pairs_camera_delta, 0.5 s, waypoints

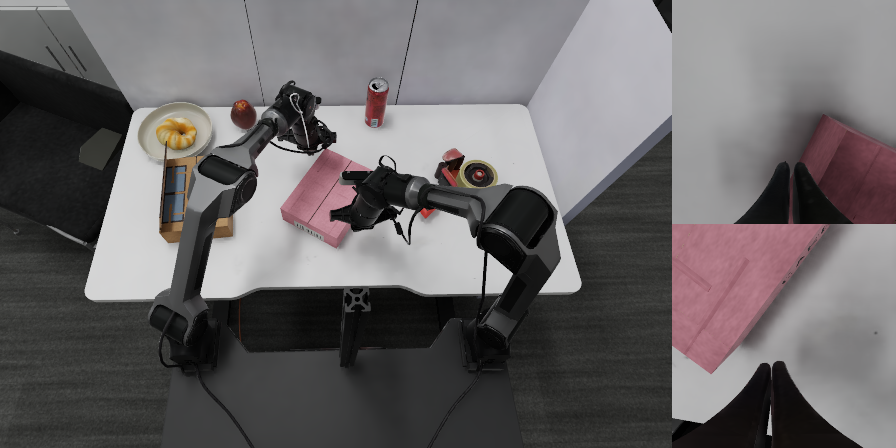R 48 4 941, -16 34 93, 98 -2 17, 0. L -65 -193 1057, 8 29 95, 99 4 -10, 0. Camera 934, 1 -46 -89

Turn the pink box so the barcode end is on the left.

R: position x=-6 y=-1 z=+5 rotation rx=+0.0 ry=-0.4 rz=+0.1 | L: position x=-7 y=-6 z=-3 rotation rx=-0.1 ry=+0.4 rz=-0.3
